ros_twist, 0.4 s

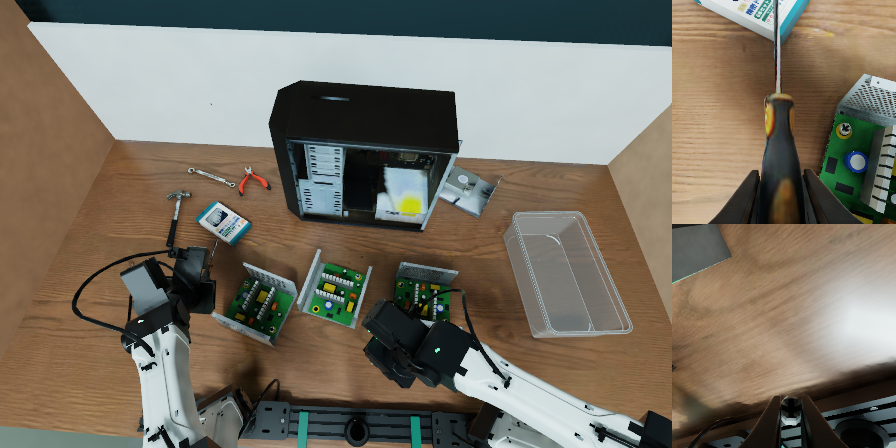R 124 -28 118, 6 30 -95, -59 -76 -28, 10. L 256 359 146, 63 5 -77, -1 -100 -7, 21. Camera 6 48 870, 50 3 -87, 6 -100 0

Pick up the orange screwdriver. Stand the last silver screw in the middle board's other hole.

right_twist: {linear: {x: 0.139, y: 0.184, z: -0.027}, angular: {x: -0.39, y: -1.07, z: 0.94}}
right_gripper: {position: 0.004}
left_twist: {linear: {x: -0.004, y: -0.186, z: 0.147}, angular: {x: 0.12, y: 0.20, z: -0.70}}
left_gripper: {position: 0.014}
